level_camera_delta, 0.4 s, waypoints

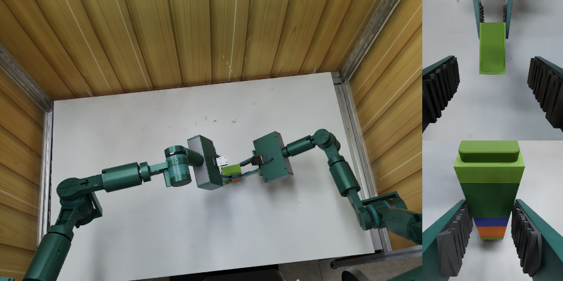R 89 1306 371, -80 56 -19, -23 1 97, 32. L 16 1225 352, 43 90 10, 22 1 -98, 58. Camera 1385, -1 94 35, 100 2 0

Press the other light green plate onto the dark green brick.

R500500500500500500468 L450443496501499499499
